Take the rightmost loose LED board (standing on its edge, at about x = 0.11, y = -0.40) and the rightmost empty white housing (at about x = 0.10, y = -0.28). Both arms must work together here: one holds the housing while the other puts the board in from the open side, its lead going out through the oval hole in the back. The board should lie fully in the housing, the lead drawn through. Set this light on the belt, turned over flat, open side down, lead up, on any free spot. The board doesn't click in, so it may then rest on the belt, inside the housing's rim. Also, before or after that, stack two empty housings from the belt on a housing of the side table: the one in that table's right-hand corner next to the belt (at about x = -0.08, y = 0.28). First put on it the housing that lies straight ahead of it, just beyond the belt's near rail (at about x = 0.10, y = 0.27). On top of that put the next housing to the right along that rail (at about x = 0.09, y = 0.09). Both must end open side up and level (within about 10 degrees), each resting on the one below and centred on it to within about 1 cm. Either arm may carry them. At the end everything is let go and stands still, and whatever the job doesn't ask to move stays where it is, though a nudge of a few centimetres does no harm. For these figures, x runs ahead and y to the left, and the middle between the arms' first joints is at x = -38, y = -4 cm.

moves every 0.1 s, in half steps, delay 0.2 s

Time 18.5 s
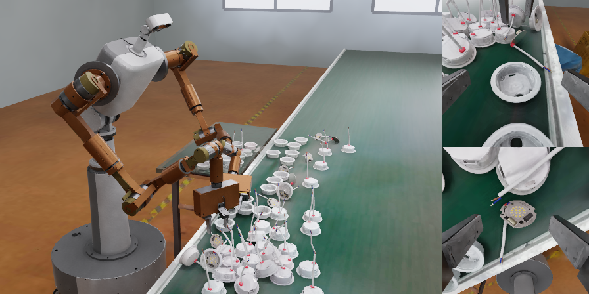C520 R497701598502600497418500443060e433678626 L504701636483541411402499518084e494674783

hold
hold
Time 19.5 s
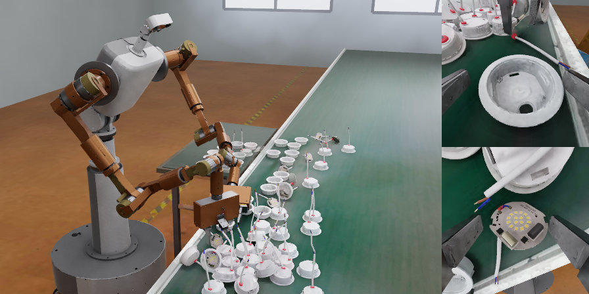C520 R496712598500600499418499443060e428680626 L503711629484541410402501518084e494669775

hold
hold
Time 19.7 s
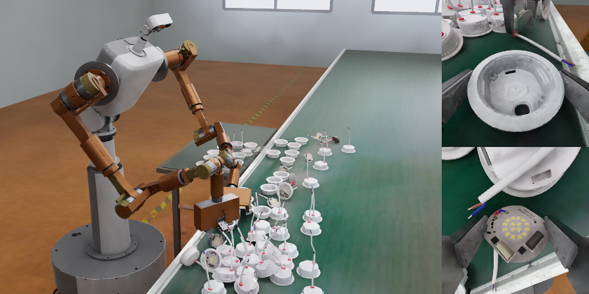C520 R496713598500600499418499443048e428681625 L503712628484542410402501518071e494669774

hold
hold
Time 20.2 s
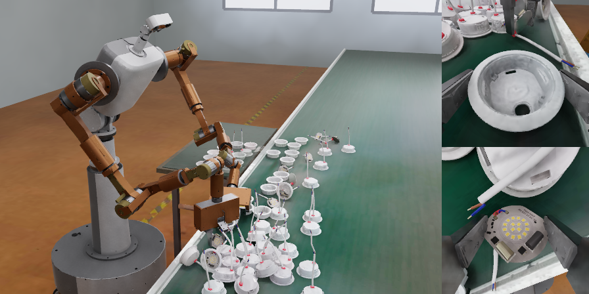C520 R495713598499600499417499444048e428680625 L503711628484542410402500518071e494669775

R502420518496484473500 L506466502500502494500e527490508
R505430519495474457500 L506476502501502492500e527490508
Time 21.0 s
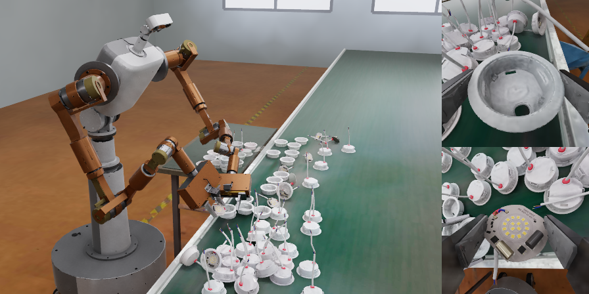C520 R499684607563578506463537415048e402689627 L503699629486544411402509520071e501666777

R504448523495464440500e383508492 L506486502502500490500
R504448523495464440500e394502485 L505486504501502492500
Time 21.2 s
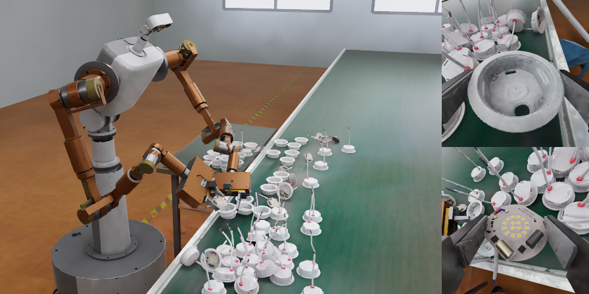C520 R500679609575566512479540411048e393691628 L504697629487545412403512520071e502666777

R504450523495464440500 L505486504501502492500
R504448523498464439500 L505486504501500492500
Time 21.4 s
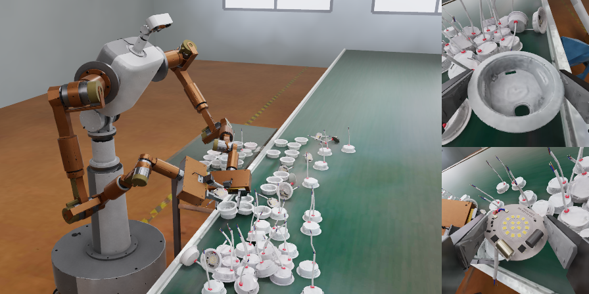C520 R501673612585547523502540408048e382691628 L505696629488546412403515520071e502666778

R504446523498464439500 L503486503501500492500e518490503
R504446523497464441500 L505488504501502492500e522486504
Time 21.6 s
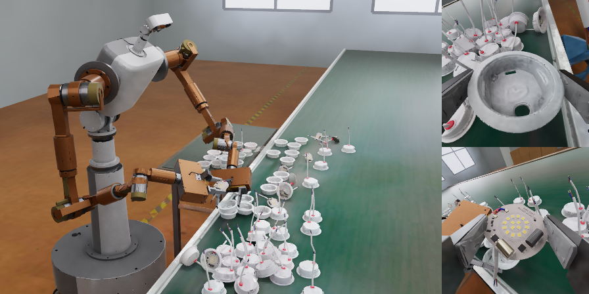C520 R502667615590526535525534410048e374691626 L505694630489546412404518521071e503665778

R504444523495464440500 L507488503501502492500
R505448519497468445500 L506484502501500492500
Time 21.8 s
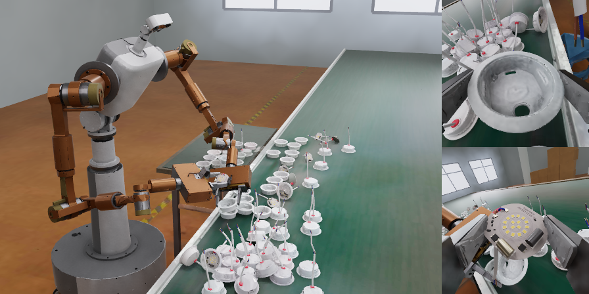C520 R502659618586502551549521416048e375691625 L505693631491547412405521522071e505664778

R506454517498472454500 L503482503501502492500
R504466512498480467500 L493462502
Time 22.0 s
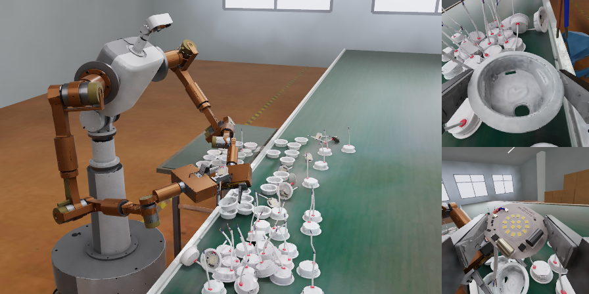C520 R502654621578485561563508422048e381691623 L506691631492548413405524522071e506664779

R503476508499486476500 L485442499
R502488505499492487500 L488450498
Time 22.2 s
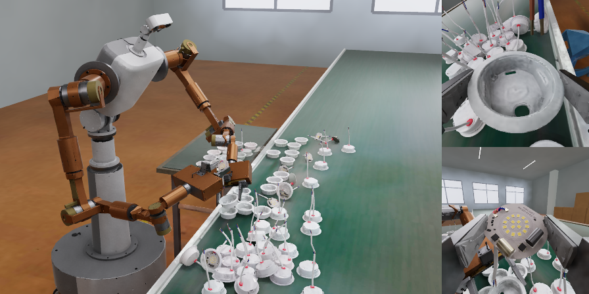C520 R503651622571477566568500427048e386691622 L506689631492548413406525522071e507663779

L492464499
L496480499
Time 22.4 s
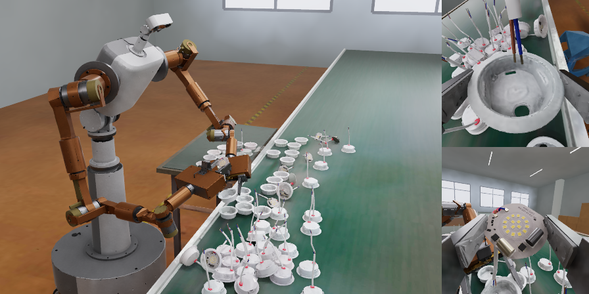C520 R503649623566473570571494430048e389691621 L505683631493548413406526522071e508663778

L498496499e509492499
hold
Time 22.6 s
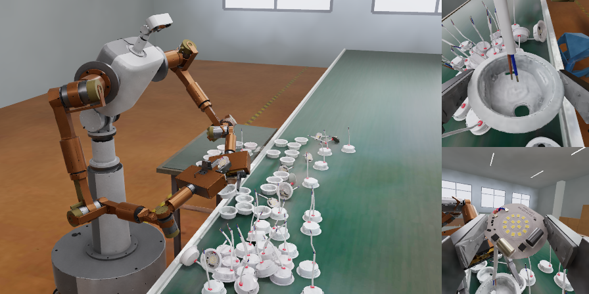C520 R503649623566472570571494430048e390691621 L504680631493548413406526522071e508662778

hold
hold
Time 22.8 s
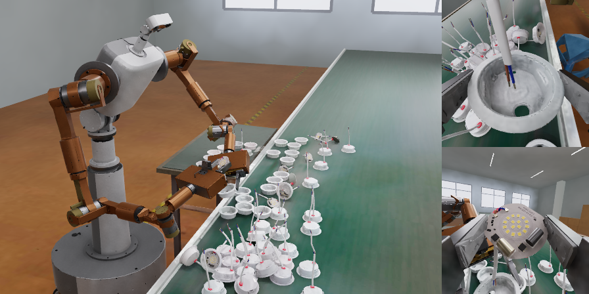C520 R503649623566472570571494430048e390691621 L503679631492548413406526523071e509661777

hold
hold
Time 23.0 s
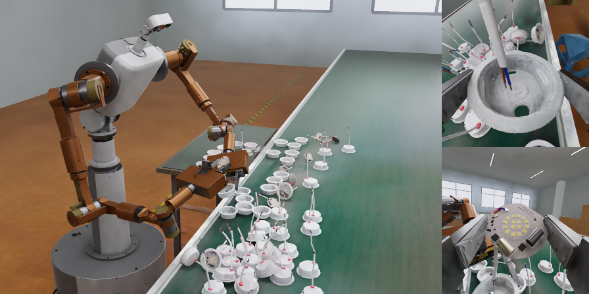C520 R503649623566472570571494430048e390691621 L503679631492548413406526523071e509661777

R498506506
R496512511
R495514513
R495514513
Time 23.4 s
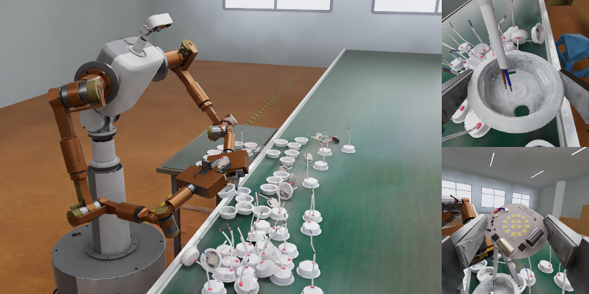C520 R503649624566472570571493430048e390691622 L503679631492548413406526523071e509661777

R497508507
hold
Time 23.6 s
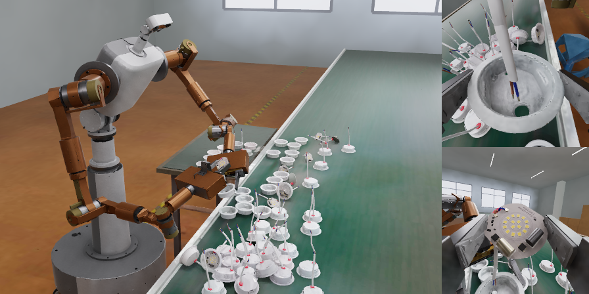C520 R502651625566472570571493430048e389691623 L503679631492548413406526523071e509661777

hold
hold
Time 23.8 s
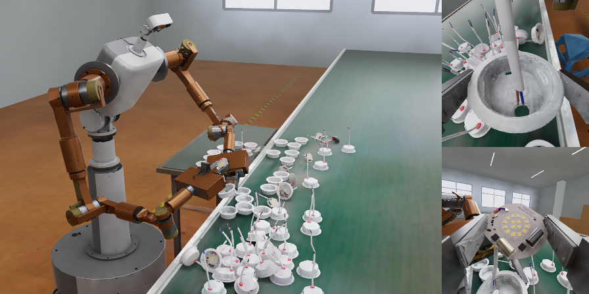C520 R502651625566472570571493430048e388691623 L503679631492548413406526523071e509661777

R502508501
R504516501
R505520504
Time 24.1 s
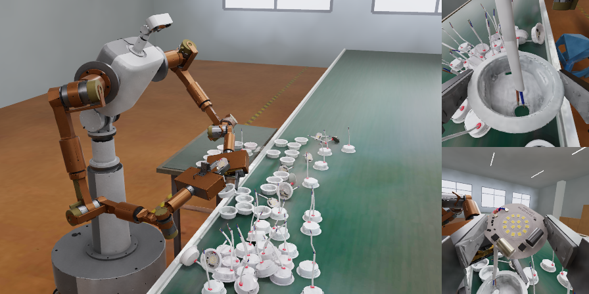C520 R502652625566472570571493430048e388691623 L503679631492548413406526523071e509661777

R503524508497500501500
R504532512493502502500
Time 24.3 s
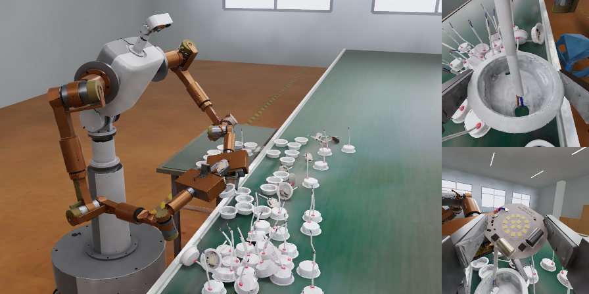C520 R503653626566472570571493430048e388691624 L503679631492548413406526523071e509661777

R504538517489504502500
R504540517488506504500
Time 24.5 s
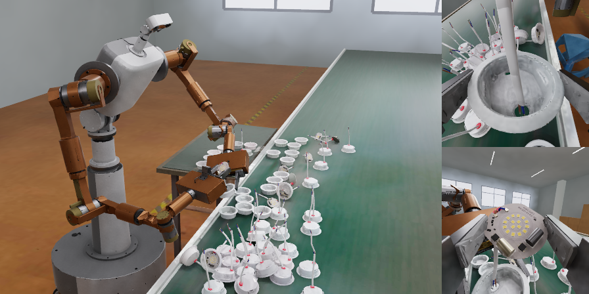C520 R503656627566473570571492430048e388691624 L503679631492548413406526523071e509661777

R504540517489506502500
R503538514489506502500
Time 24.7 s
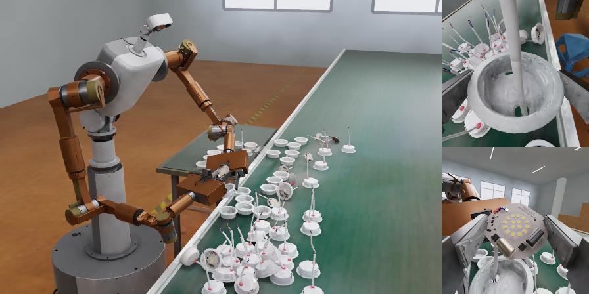C520 R504662629568479570570489429048e386691626 L503679631492548413406526523071e509661777

R504536512488504504500
R503534510489504502500
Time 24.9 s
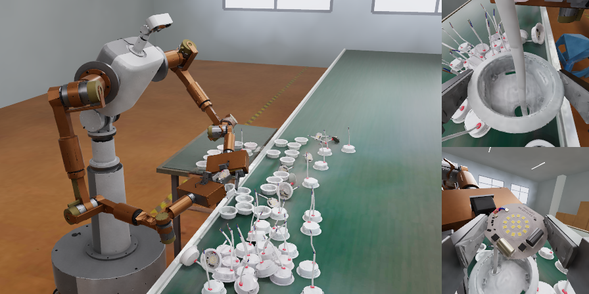C520 R504666630570482569568487428048e385691627 L503679631492548413406526523071e509661777

R503530508489504500500
R502516505493502502500
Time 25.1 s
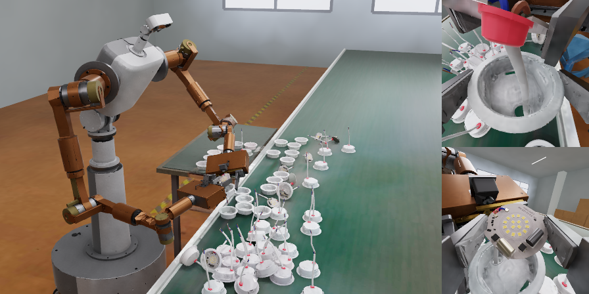C520 R504669631571485569567484428048e384692628 L503679631492548413406526523071e509661777

hold
hold
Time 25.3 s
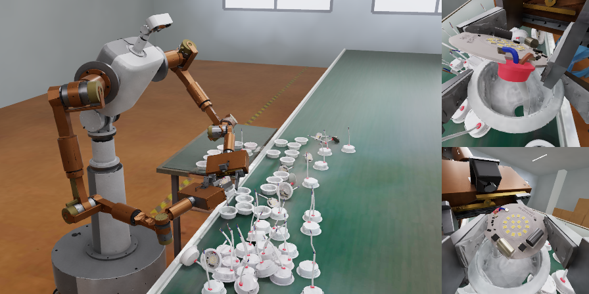C520 R505672632571488569567482428048e383692628 L503679631492548413406526523071e509661777

hold
hold
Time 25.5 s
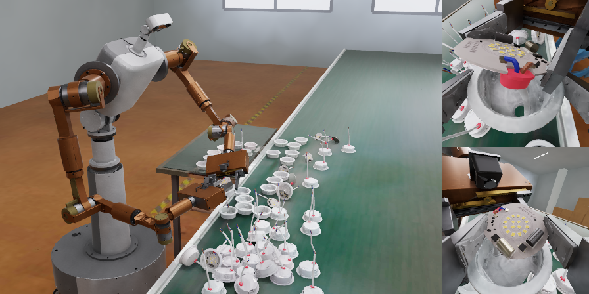C520 R505672632572488569567482428048e383692628 L503679631492548413406526523071e509661777

R503504499
R504510500
R503508499503500499506
R501502498503500499506
hold
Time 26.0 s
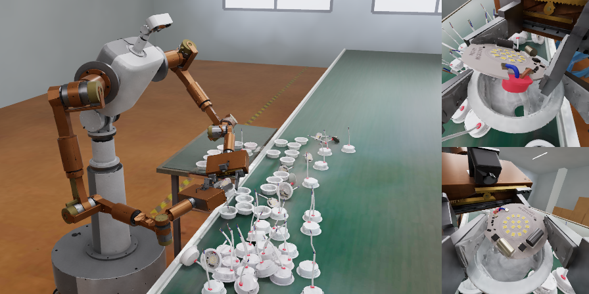C520 R505673632572488569567482428050e383692628 L503679631492548413406526523071e509661777

hold
hold
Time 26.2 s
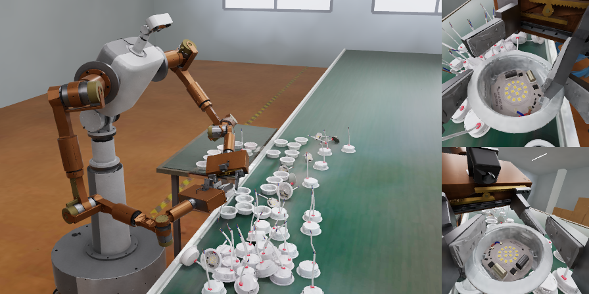C520 R505673632572487569567482427053e383692628 L503680631492548413406526523071e509661777

hold
R482498485
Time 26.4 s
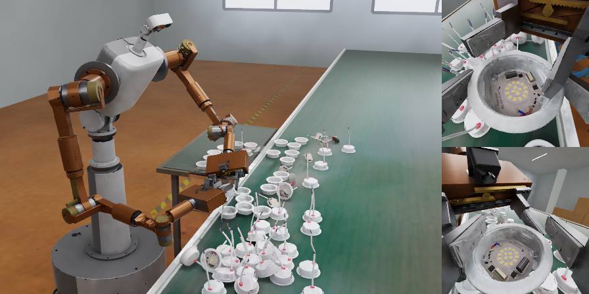C520 R505673632572487569567482427053e383692628 L503680631492548413406526523071e509661777

R466496472
R451508455499502502490 L500490500496500509500
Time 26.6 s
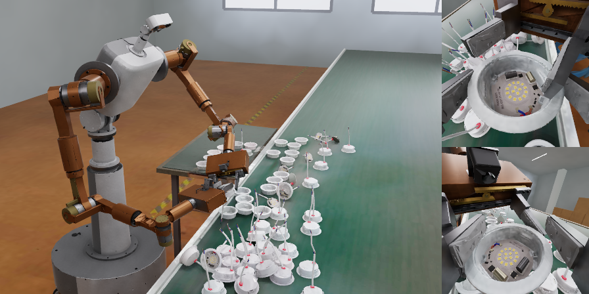C520 R505673632571487569567482428053e383692628 L503680631492548413406526523071e509661777

R442518446500502500490 L501482503492500521500
R447522471509508499489 L500480504489500528500
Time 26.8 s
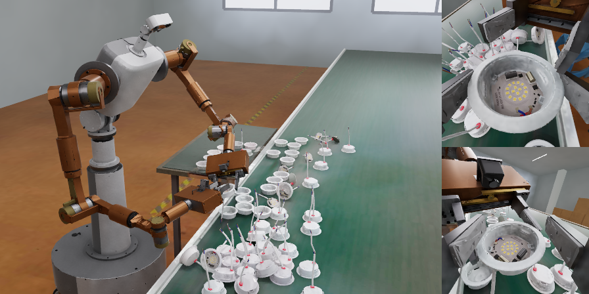C520 R500673628572487569566482427049e380691627 L503679631491548413406524523071e509661778

R457526501517516500491 L500478504490500532500
R471524530519520501490 L500478504490500531500e517498517
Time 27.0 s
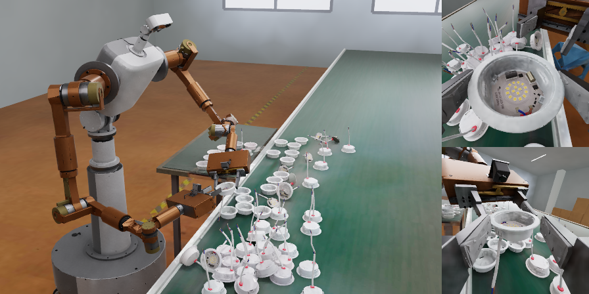C520 R494675623573486567565483426040e375691626 L503676631487544411404517522071e510661779

R484520543522522500491 L500476504489498530500
R507508543517514500500 L502476505488498532500
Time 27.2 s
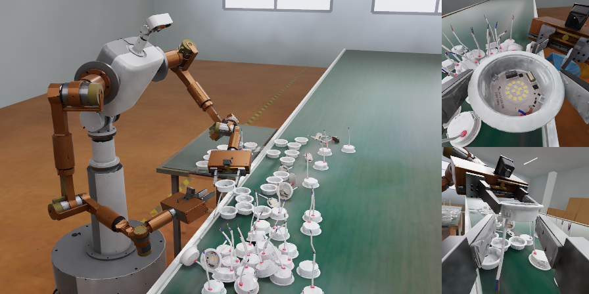C520 R490677624577482561560488421032e370691634 L503674631482538409403505522071e511662781

R525500535508508501500 L500476504488500532500
R530492527e503500510 L500482504490500526500
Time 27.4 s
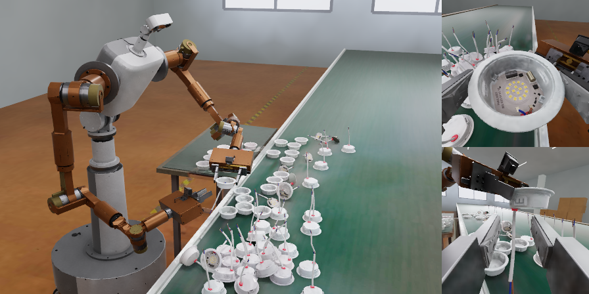C520 R489679629581478554554494416026e367689644 L503671632478531408402495521071e512662782

R530490522e503502493 L501486503492500521500
R515494510 L499492502496500511500
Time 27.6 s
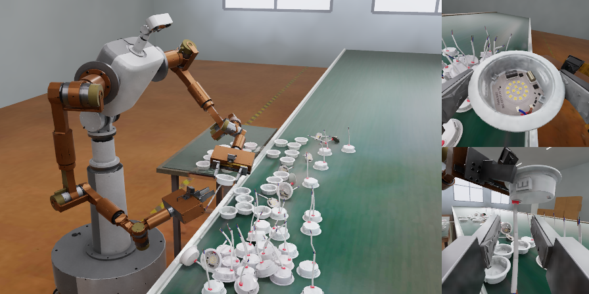C520 R492679632583477551552496415026e368689648 L503668632475525406404485522071e512662784

R504498501
hold
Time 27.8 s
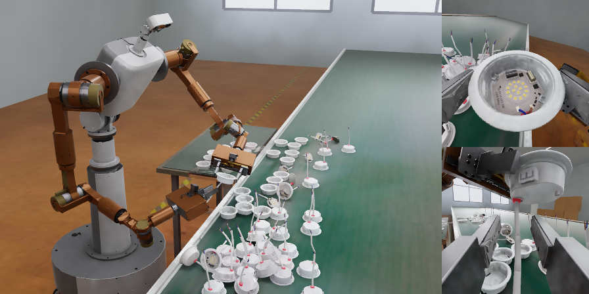C520 R495678634583476551552496414026e368689647 L504667633474521406405479522071e512663784

hold
hold
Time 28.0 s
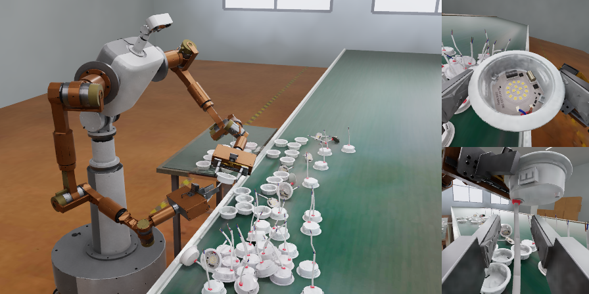C520 R495678634583476551552496414026e368689647 L503667633474521406405479522071e512663784

R516492508502496501500
R534482517504490501500
R535482520502494501500
R530488518
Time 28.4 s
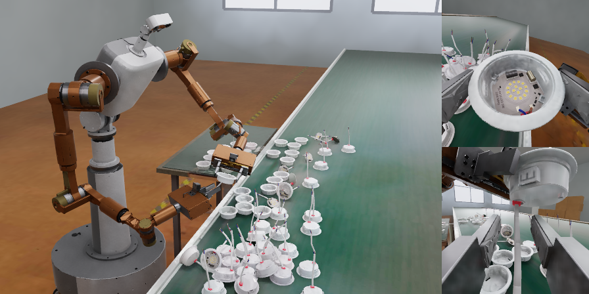C520 R498677635581476553554497416026e370689647 L503667633474521406405479522071e512663784

R515496510500500500480e502502488
R504498501500498500480e495502485
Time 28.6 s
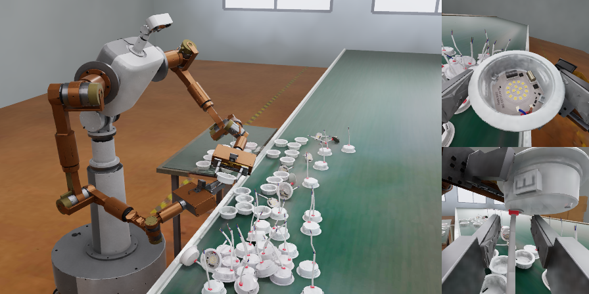C520 R501675637581476554555497417026e373690645 L504667633474521406405479522071e512663784

hold
hold
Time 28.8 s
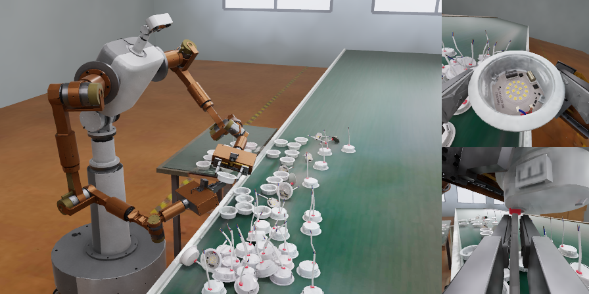C520 R503675638581476554555498417005e373690645 L504667633474520406405479522071e512663785

hold
hold
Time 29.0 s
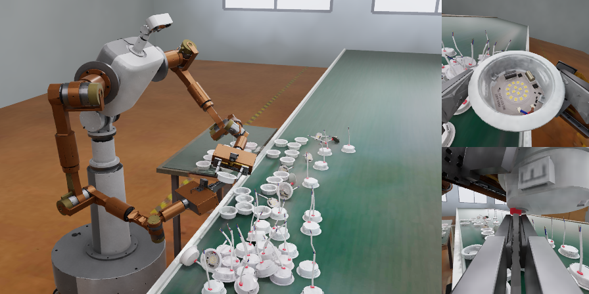C520 R503675638580476555556498417003e373690644 L504667633474520406405479522071e512663785

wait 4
L500500500500500500513
L500502500500500500513
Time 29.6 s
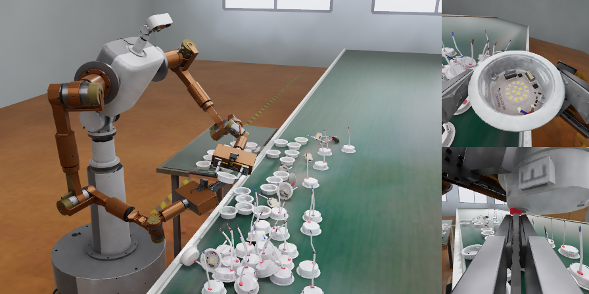C520 R503675638580476555556498417003e373690644 L504667633474520406405479522071e512663785

hold
hold
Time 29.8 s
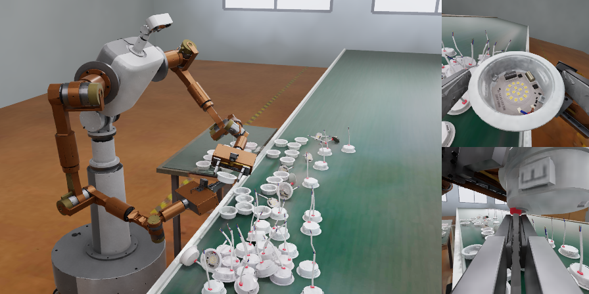C520 R503675639580476555556498417003e373690644 L504667633474520406405479522082e512663785

hold
hold
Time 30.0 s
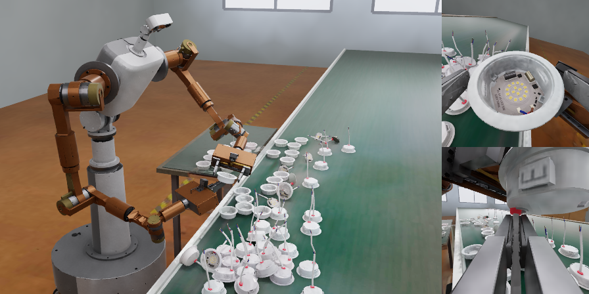C520 R503675639580477555556498417003e373690644 L504667633474520406405479522084e512664785

L507494522
L512490541
L519490567
L522486588
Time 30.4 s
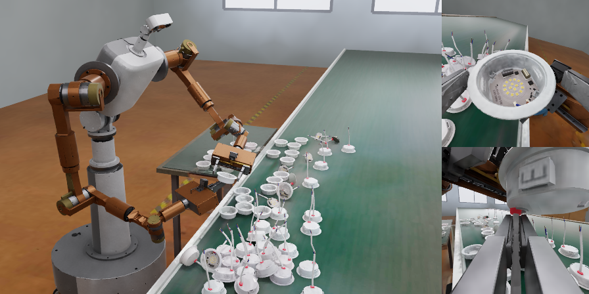C520 R503675639580477555556498417003e373690644 L504666637473520406405479522084e513665789

R501502498513500511500 L517492601
R502504494525500525500e475500486 L515498606
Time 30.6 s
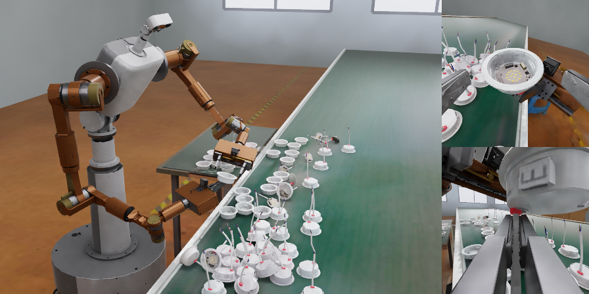C520 R503675639580477555556498417003e373690644 L506664646473520406405479522084e515666797

R502506490538498540500e466500476 L511502594e491524584
R501508487553496552500 L508502580e485522572
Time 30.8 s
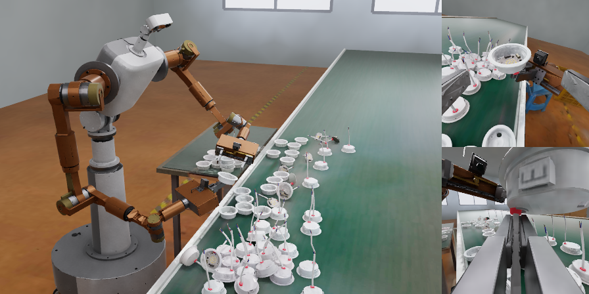C520 R503675638582478553556507417003e372690644 L507663655473520406405479522084e516668805

R501510485556496556500 L505502560
R501510485556494556500 L503500542
